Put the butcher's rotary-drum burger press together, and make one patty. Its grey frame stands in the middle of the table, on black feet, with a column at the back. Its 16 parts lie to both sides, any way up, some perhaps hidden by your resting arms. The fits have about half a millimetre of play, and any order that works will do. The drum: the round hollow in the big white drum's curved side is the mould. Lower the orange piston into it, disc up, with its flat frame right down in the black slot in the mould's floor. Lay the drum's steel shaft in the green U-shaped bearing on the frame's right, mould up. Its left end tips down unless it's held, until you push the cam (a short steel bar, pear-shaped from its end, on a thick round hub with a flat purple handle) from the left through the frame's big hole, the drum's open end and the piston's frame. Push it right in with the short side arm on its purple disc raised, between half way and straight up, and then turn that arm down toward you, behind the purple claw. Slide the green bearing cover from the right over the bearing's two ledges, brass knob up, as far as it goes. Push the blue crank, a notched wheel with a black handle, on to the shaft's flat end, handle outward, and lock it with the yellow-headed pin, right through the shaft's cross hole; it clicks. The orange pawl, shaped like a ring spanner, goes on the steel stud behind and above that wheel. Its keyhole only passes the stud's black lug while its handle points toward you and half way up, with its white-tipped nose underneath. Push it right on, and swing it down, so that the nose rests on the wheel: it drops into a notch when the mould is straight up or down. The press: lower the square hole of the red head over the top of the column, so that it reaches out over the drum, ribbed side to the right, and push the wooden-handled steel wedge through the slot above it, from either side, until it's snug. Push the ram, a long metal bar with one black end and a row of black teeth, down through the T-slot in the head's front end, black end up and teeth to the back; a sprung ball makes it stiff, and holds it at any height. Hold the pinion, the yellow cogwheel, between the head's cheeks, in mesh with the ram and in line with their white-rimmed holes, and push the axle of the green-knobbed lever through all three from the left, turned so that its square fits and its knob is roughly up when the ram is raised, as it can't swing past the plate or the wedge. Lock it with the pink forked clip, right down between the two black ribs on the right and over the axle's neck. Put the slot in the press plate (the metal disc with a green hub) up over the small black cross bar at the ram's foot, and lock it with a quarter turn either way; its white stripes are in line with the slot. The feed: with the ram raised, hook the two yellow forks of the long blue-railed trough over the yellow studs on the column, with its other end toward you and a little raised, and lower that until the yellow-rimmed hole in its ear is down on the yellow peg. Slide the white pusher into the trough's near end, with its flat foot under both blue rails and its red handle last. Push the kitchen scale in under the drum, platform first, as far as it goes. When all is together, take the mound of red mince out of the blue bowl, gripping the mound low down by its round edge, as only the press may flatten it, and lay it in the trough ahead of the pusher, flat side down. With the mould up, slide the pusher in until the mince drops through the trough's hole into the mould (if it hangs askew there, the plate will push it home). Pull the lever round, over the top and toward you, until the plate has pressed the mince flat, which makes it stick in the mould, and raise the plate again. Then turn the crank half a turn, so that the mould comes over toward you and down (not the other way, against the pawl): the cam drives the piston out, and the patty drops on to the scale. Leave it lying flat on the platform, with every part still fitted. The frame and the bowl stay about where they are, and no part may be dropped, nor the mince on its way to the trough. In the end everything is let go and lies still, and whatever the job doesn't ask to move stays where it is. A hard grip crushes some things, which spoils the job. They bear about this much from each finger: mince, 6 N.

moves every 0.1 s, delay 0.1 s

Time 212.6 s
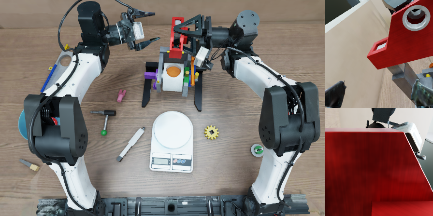C570 R507626353400498503502400495059 L494629365595508531521558421063

R500525501497499498490
R500525501497499498490
R500525501497499498490
R500525501497499498490
R500525501497499499490
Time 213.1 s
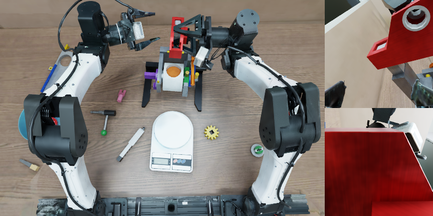C570 R507626353400499503501400495059 L494629365595508531521558421063

R500525501497499499490
R500526501496499499490
R500526501496499498490
R500526501496499498490
R499525501497499499490
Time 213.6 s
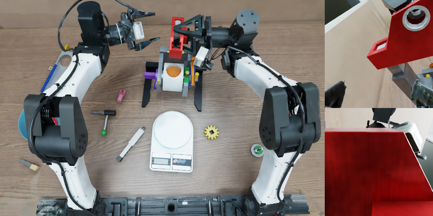C570 R507626353400499503501400495059 L494629365595508531521558421063

R500525501497499499490
R500526501496499499490
R500526501496499498490
R500500500500500500490
R500500500
